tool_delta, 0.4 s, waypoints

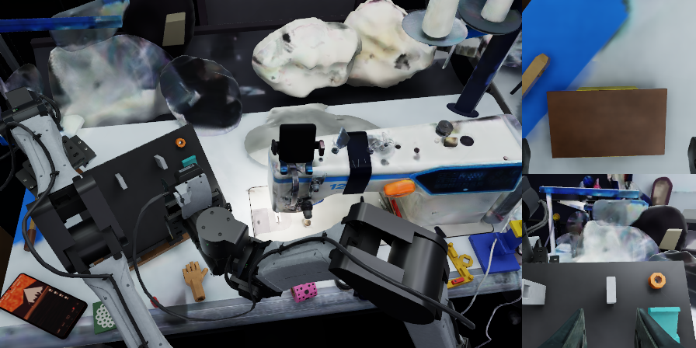R -157 634 437, -55 -1 84, 84 0 55, 33. L -435 766 538, -19 96 19, 66 -1 75, 98. Camera 820, 0 81 58, 100 0 0

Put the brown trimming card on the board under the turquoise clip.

R500500500500500500501 L495500505502497500501
